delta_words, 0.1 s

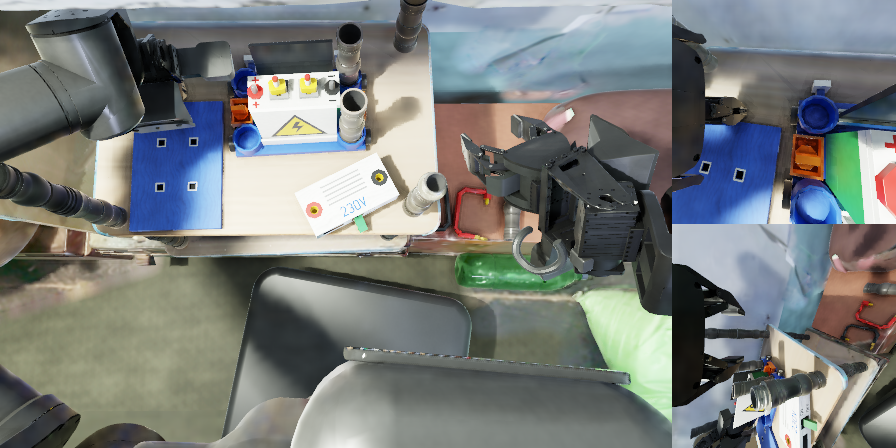R 208 550 208, -26 65 71, -93 4 -38, 63. L -282 714 348, -4 96 27, 12 27 -96, 0. Camera 730, 0 99 16, 100 0 0

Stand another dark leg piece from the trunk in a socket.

R right 52 down 24 near 22 tipaway 4 cw 5 tipright 1 close 1 L right 3 down 1 near 23 tipaway 0
